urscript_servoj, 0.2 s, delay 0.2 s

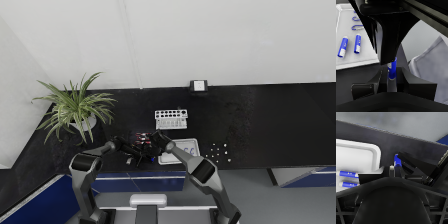R joints 46 122 -100 7 66 29, 305 46 84, 4 17 -98, -24 96 16, 7. L joints -11 117 -62 -60 62 -52, 296 71 44, -17 -75 -64, -98 17 7, 12. Camera -56 -58 921, 63 2 -77, 0 -100 -3
servoj([0.7989, 2.1285, -1.7508, 0.1283, 1.1456, 0.5102]) # right
rq_move(233) # right
servoj([-0.1853, 2.0493, -1.0767, -1.0528, 1.0838, -0.9051]) # left
rq_move(219) # left

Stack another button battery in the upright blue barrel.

servoj([0.8036, 2.0965, -1.7541, 0.1577, 1.1515, 0.5044]) # right
rq_move(246) # right
servoj([-0.1850, 2.0493, -1.0766, -1.0508, 1.0838, -0.9051]) # left
rq_move(255) # left
